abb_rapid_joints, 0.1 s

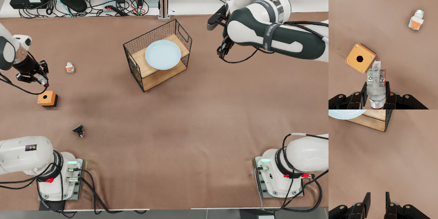R joints 4 -8 25 -122 5 115 -19, 431 -248 312, 0 -1 -100, 75 -67 0, 29. L joints 8 -22 1 -153 1 131 -27, 380 596 206, -1 -1 -100, 59 -81 0, 32. Camera -104 11 1017, 37 1 -93, -1 -100 -1
T_ROB_R: MoveAbsJ [4.5,-7.9,25.5,-122.1,4.5,115.5,-19.3], vmax, fine, tool0;
T_ROB_R: g_MoveTo 28.9;
T_ROB_L: MoveAbsJ [8.2,-21.7,0.6,-152.8,0.8,131.1,-27.1], vmax, fine, tool0;
T_ROB_L: g_MoveTo 32.3;

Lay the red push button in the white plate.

T_ROB_R: MoveAbsJ [4.1,-10.5,25.4,-124.3,5.9,115.4,-20.4], vmax, fine, tool0;
T_ROB_R: g_MoveTo 28.3;
T_ROB_L: MoveAbsJ [2.3,-25.4,-4.8,-147.7,-1.8,122.5,-29.4], vmax, fine, tool0;
T_ROB_L: g_MoveTo 0.0;
